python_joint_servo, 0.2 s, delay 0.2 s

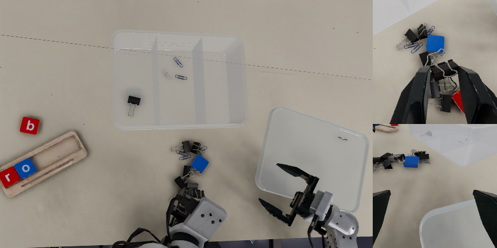R joints -1 -39 -11 -3 28 1 65, 242 -148 56, 51 84 -20, 85 -52 1, 82. L joints -36 39 -28 -47 -110 58 81, 221 30 83, 63 -40 -67, -54 -84 0, 27. Camera 293 208 700, 11 -25 -96, 0 -97 25
right.servo_j([-0.011, -0.672, -0.194, -0.050, 0.487, 0.024, 1.133])
right.gripper.move(0.082)
left.servo_j([-0.629, 0.686, -0.482, -0.812, -1.912, 1.010, 1.421])
left.gripper.move(0.027)

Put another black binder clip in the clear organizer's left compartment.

left.servo_j([-0.679, 0.918, -0.204, -0.666, -1.904, 1.103, 1.016])
left.gripper.move(0.000)
